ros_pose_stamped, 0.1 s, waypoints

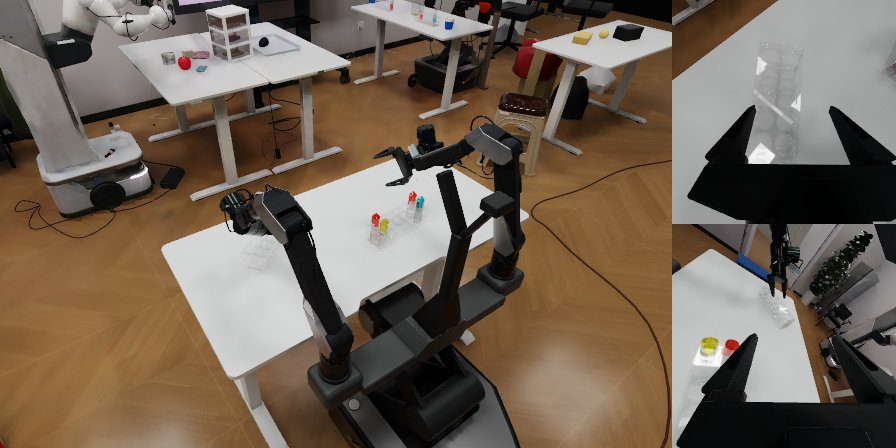R 364 -102 238, 22 97 -14, 81 -11 57, 93. L 452 274 110, 44 -63 -64, -76 -64 11, 94. Camera -539 693 995, 64 -43 -64, -56 -83 0
right_pose: {position: {x: 0.3642, y: -0.1020, z: 0.2380}, orientation: {x: -0.420, y: -0.626, z: -0.614, w: 0.235}}
right_gripper: {position: 0.0929}
left_pose: {position: {x: 0.4524, y: 0.2739, z: 0.1098}, orientation: {x: 0.831, y: -0.360, z: 0.359, w: 0.224}}
left_gripper: {position: 0.0938}

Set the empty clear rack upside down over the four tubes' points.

right_pose: {position: {x: 0.3699, y: -0.0990, z: 0.2472}, orientation: {x: -0.388, y: -0.643, z: -0.619, w: 0.229}}
right_gripper: {position: 0.0936}
left_pose: {position: {x: 0.4558, y: 0.2815, z: 0.1047}, orientation: {x: 0.832, y: -0.374, z: 0.350, w: 0.211}}
left_gripper: {position: 0.0946}
